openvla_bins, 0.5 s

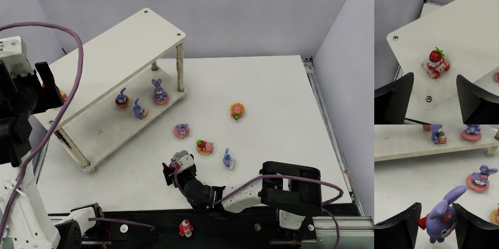R -52 124 912, -52 -67 53, 85 -47 25, 45. L -350 -80 652, -21 -54 82, 97 -20 11, 64. Camera 952, 0 -51 -86

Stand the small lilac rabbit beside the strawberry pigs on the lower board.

125 127 128 128 127 127 0 128 128 128 128 128 128 197
